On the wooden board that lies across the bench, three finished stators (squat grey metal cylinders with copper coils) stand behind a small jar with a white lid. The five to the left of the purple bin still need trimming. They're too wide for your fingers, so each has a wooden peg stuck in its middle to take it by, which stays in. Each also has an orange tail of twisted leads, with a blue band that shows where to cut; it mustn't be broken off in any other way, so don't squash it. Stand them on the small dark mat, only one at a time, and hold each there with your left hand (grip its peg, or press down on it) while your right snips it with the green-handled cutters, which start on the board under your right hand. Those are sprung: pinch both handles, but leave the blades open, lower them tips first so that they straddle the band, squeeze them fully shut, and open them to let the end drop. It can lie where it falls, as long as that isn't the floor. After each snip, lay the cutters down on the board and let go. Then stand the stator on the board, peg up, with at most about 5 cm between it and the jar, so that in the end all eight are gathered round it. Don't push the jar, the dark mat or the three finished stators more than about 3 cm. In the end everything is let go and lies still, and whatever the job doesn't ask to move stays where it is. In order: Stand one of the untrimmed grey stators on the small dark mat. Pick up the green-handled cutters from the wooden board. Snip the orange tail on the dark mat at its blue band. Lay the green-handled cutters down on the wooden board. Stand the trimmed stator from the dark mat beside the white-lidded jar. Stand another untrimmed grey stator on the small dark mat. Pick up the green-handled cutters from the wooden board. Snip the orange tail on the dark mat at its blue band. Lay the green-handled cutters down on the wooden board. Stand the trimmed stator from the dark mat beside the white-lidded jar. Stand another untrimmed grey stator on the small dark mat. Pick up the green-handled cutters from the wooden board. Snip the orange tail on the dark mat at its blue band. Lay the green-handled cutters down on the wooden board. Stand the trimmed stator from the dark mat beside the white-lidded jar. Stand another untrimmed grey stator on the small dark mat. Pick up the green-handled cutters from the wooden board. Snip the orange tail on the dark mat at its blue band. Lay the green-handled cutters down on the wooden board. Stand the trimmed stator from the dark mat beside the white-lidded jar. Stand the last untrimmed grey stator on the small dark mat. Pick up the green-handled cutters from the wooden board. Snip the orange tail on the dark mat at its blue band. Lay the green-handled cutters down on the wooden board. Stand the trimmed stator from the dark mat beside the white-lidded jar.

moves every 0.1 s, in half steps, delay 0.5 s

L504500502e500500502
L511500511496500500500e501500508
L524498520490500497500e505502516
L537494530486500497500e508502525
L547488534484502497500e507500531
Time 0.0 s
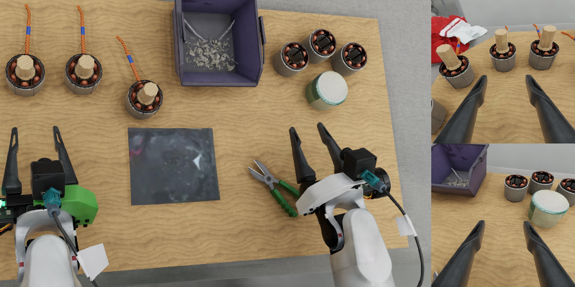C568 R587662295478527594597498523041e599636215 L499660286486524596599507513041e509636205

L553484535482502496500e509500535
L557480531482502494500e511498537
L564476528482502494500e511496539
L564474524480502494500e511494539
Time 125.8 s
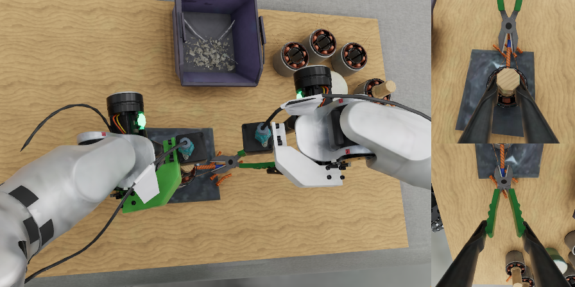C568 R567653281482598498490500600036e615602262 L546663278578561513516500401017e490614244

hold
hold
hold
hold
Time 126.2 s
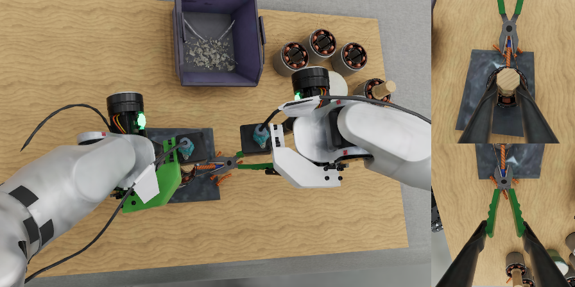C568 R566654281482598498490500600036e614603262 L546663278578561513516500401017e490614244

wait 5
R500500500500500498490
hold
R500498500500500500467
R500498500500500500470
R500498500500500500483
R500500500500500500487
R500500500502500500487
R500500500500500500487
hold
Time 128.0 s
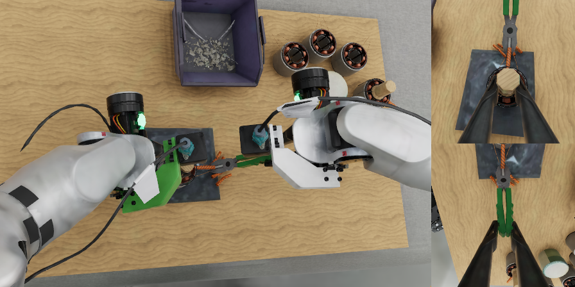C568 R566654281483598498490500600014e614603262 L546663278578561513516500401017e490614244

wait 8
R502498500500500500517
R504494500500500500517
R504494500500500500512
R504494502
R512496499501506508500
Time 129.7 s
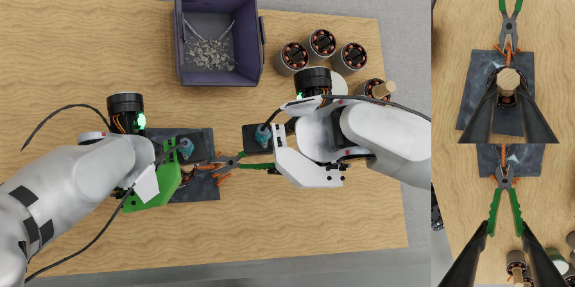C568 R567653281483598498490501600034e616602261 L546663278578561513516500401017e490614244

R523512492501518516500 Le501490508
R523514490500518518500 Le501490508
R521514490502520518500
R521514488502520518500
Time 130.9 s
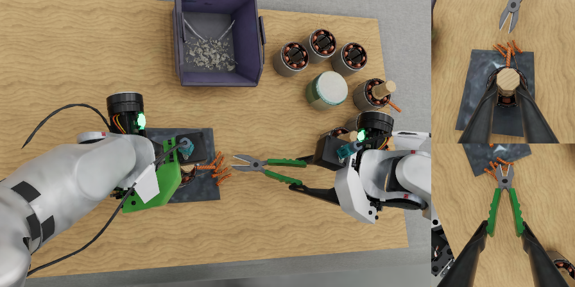C568 R579659277447583516529500596034e633604246 L546663278578561513516500401017e490612245

R511522485509520517500
R509524485509520517500
R507524485509520517500 Le501492508
R507524485511520515500 Le501490508
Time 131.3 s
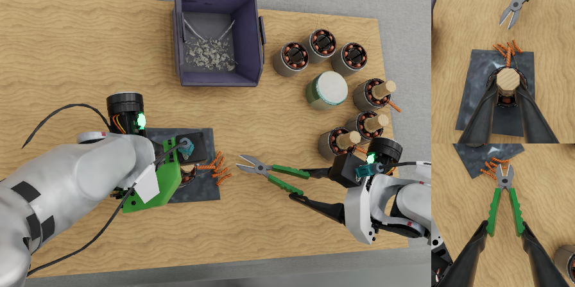C568 R581662275440575528542500591034e636605242 L546663278578561513516500401017e490612245

R505524486511520515500
R503524488509518513500
R505522490509516513500
R505520492509514511500 L498504500500500502524
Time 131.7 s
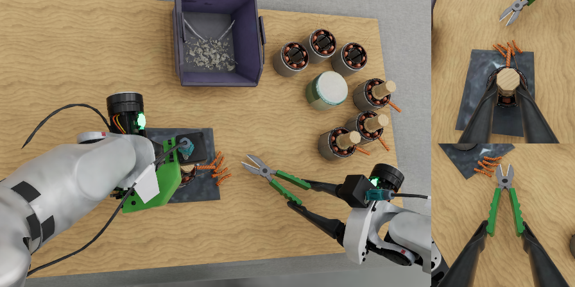C568 R584667272436562545557500582034e636609237 L546663278578561513517500401017e490612246

R505518494507512507500 L498504500500500502524
R506512499504508504500 L500500500500500500516
R508508501
R504504500500500500507 L494490499
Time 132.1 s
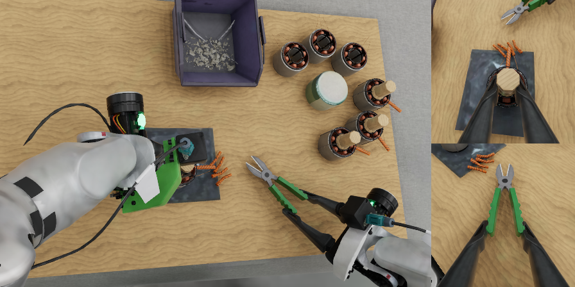C568 R585671270436551558567500574034e634614234 L546663278578561513516500401017e490611246

R500502500500500500507 L488482497
L490484501
L492484503
L492482501
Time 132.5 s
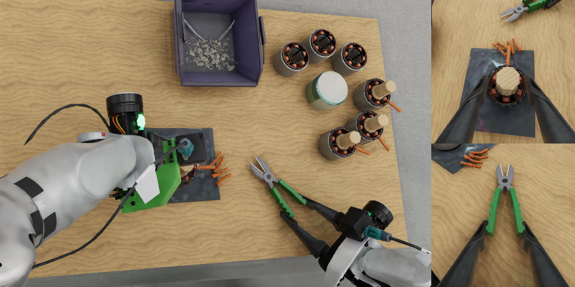C568 R586674270438547563571500570034e633617233 L545663278578562513516500401040e490611246

L492482501
R500488500 L490480501
R500478500 L486476501
R500472504 L486474501
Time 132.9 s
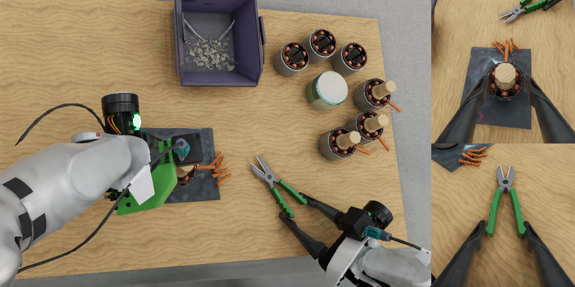C568 R586674270438547563571500570040e632617232 L544661277578562512516500401040e488609246

R500472504 L486472501
R500472504 L486472501
R500472504 L486472501
R500484504 L492484501
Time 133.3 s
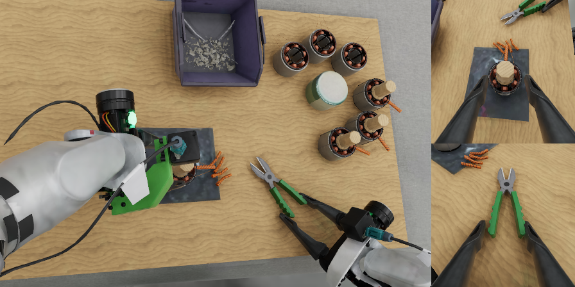C568 R586673269438547563571500570040e633616232 L542657277578562512516499401040e485607245

R502496502 L498494502
hold
hold
hold
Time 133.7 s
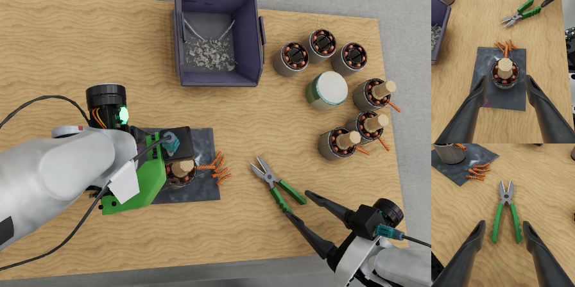C568 R585667270438547563571500570040e636613233 L538651276578562512516499401040e481604244

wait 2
L502498502e500500500
L508496505504498498500e502506498
L515496507506494497500e504512498
L523496508509492495500e506520497
L529494513511490495500e509526495
L530490519513486491500e511530491
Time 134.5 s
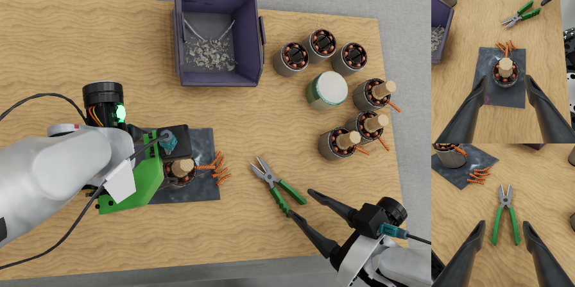C568 R586666270438547563571500570040e636612233 L538651277578562513516500401040e480603244

L530484523513480489500e513534489
L524482528513474489500e514536483
L515478533513468487500e514540479
L505476537511460487500e516542475
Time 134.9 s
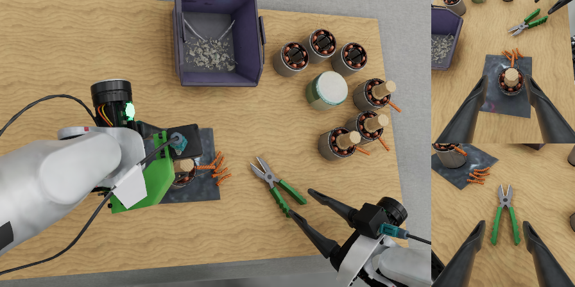C568 R586666270438547563571500570040e636612233 L542649279578559520521506402040e481606243

L490476539507454485500e517542471
L472480542503448484500e517540467
L452486540501442486500e517540463
L433492534497438486500e518538457
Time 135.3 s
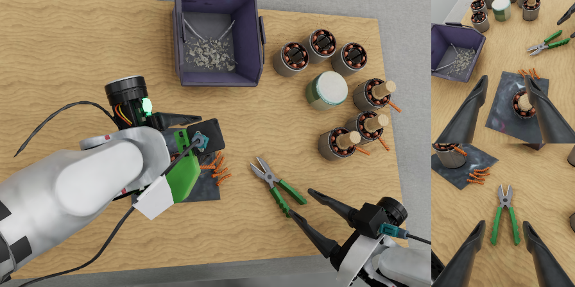C568 R586666270438547563571500570040e636612233 L547645285577550540538514409040e484613240

L413502526493434485500e518536453
L398514515489430487500e518532451
L385524502485428487500e519528449
L379530485483430488500e517524449
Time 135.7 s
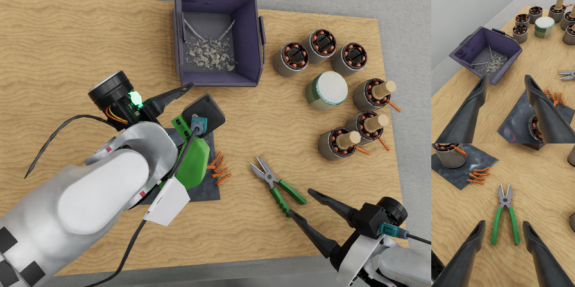C568 R586666270438547563571500570040e636612233 L541640296558538572574514434040e487622233

L376538469481430490500e517520449
L380542453481434490500e517516449
L385542441481438492500e514512451
L398538434482442494500e514508455
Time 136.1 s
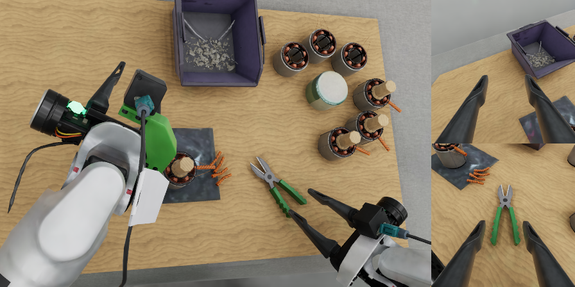C568 R586666270438547563571500570040e636612233 L523641300524539589596504472040e491628225

L412534432484448495500e512506461
L426530435486456497500e511504465
L441524442488464499500e509502473
L460516456490474497500e506500480
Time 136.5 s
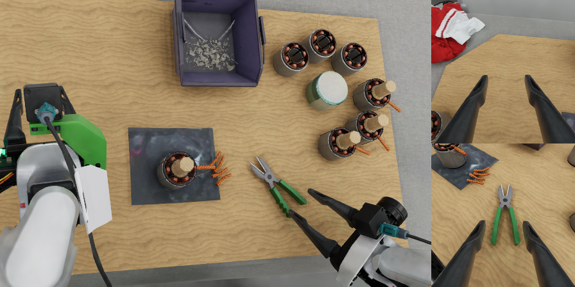C568 R586666270438547563571500570040e636612233 L493649291477552582596497528040e494632213

L478510474494486497500e505500488
L491506489e503500494
L498502496
hold
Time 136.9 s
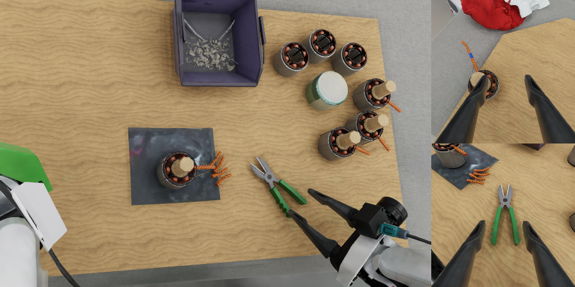C568 R586666270438547563571500570040e636612233 L478654280455559567583499556040e496633207

hold
hold
hold
hold
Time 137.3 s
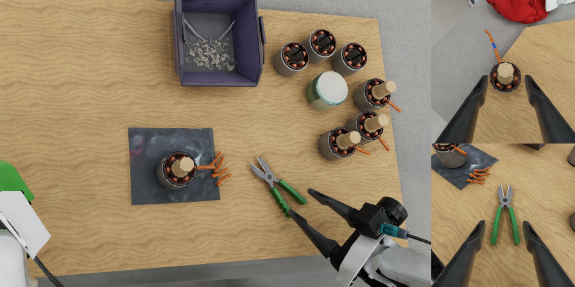C568 R586666270438547563571500570040e636612233 L474655275450561561578500563040e497633205

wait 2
R490500503498498502500e497502506
R465498513496492502500e486510517
R430494522492484503500e473516534
R401486527490474501500e461518551
R385476528490466497500e450512562
R382466521493460493500e444504567
R390460512497458488500e442492567
R409462504501460486500e446484559
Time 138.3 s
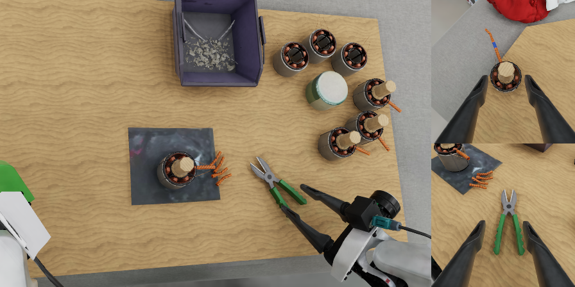C568 R581666272436548559569502573040e634613236 L474656275450562561577500563040e497633204

R434468498505468486500e456484544
R462480497505480490500e474488526
R482492496500490496500e489494511
R496500498
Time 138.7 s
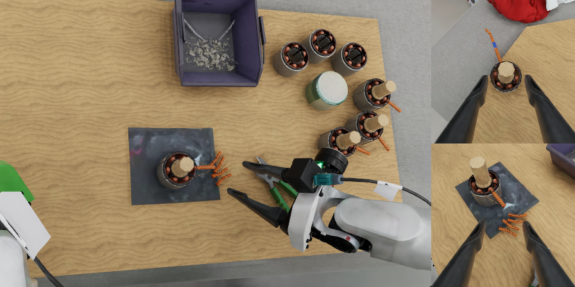C568 R558661277426556538549505587040e625615248 L474656275450562561577500563040e497633204

hold
hold
hold
R492510501 L496510504
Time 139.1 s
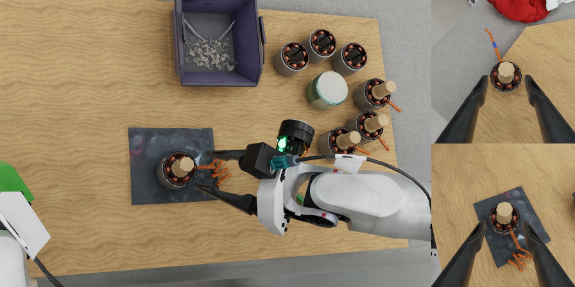C568 R546656277425561525532500595040e617612256 L474656275450562561577500563040e497633204

R488518505 L493518509
R484522505 L493520513
R484522505 L493518513e528510519
R490514501 L495510510e533510515
R490512499 L497512508
